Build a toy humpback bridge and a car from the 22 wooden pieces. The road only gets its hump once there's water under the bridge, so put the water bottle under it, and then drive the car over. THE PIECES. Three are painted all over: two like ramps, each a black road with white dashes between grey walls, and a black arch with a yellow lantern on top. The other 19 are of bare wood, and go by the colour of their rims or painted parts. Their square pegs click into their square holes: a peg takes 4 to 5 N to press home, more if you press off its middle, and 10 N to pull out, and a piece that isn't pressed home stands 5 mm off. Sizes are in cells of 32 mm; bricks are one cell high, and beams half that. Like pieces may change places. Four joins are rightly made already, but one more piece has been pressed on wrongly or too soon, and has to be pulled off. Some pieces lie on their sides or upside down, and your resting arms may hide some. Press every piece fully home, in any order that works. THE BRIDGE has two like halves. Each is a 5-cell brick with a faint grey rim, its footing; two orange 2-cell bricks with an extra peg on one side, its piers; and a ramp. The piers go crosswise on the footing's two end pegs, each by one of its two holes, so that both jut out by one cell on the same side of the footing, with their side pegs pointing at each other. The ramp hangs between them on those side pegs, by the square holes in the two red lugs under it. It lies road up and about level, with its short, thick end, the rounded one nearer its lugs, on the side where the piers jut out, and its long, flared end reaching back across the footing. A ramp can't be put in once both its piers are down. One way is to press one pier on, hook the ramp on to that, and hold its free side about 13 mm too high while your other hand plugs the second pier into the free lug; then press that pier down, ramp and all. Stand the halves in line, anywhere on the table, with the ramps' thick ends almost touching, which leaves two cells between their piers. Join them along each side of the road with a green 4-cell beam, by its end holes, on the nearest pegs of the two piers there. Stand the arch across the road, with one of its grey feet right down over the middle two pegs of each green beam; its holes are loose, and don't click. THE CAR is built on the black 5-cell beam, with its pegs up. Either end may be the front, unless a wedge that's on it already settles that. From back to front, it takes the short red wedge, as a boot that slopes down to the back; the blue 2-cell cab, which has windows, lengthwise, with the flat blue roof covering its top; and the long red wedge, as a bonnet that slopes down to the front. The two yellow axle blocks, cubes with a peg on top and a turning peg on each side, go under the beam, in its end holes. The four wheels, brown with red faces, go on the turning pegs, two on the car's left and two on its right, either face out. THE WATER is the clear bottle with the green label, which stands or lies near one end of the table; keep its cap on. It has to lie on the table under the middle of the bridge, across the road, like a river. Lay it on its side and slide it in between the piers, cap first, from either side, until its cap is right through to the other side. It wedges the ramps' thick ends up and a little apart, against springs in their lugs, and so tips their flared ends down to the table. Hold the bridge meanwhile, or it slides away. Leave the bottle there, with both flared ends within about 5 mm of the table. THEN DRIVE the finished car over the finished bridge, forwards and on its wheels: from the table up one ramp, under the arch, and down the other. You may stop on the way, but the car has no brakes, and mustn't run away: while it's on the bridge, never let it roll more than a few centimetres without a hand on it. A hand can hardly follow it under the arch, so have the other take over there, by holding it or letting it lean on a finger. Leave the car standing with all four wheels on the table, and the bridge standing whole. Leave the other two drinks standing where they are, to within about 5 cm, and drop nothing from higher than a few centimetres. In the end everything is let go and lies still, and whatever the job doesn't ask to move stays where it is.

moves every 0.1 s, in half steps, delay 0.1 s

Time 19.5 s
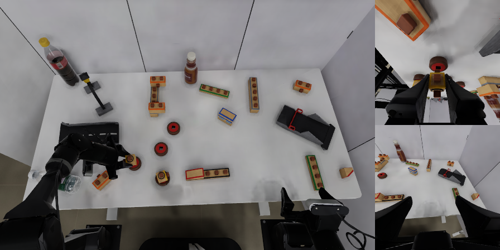C565 R585669281503550587600497498100 L452699310548587508483501598031

L502504504
hold
hold
hold
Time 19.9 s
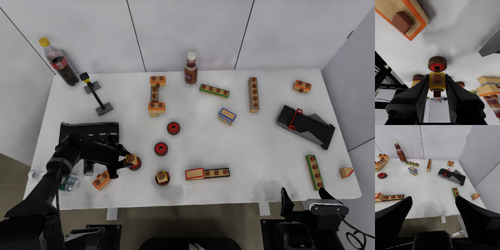C565 R585669281503550587600497498100 L452700311548587508482500598031

hold
L500502500
L500504500
L499506498
L500508500
L500508500
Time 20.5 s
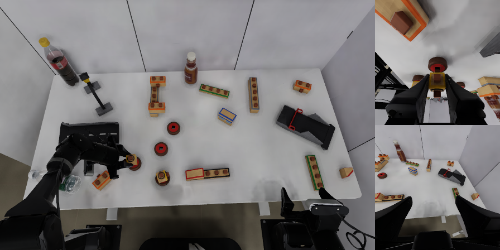C565 R585669281503550587600497498100 L452700311549587508483500598031

L498508501
L498506501
L500504500
L498504501
